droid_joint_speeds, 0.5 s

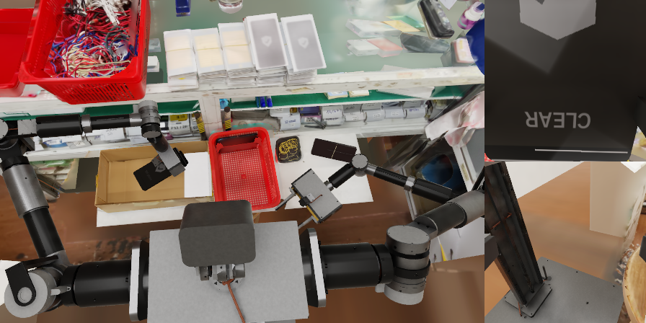R joints -52 30 16 -115 134 62 -95, 171 -182 173, -50 82 -27, 86 50 -9, 81. L joints -11 67 16 -106 89 -75 -22, 400 188 157, 9 0 -100, 86 50 8, 70. Camera -33 -34 1250, 36 -2 -93, -7 -100 -1

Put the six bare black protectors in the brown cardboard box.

[0.00, 0.00, 0.00, 0.00, 0.00, 0.00, 0.00, 0.00, 0.02, -0.35, 0.02, -0.24, 0.08, -0.01, 0.63, 0.63]
